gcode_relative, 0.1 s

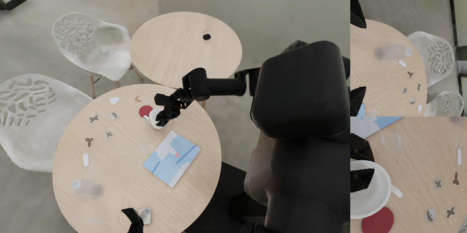R 463 -136 110, 46 39 -80, 62 -78 -2, 11. L 379 328 318, 78 -22 -59, -28 -96 -1, 95. Camera 191 231 969, 20 -45 -87, -91 -41 0

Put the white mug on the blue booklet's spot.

T1 G91 G1 X1.4 Y13.9 Z-0.4 A-0.1 B0.0 C2.4 S0.0
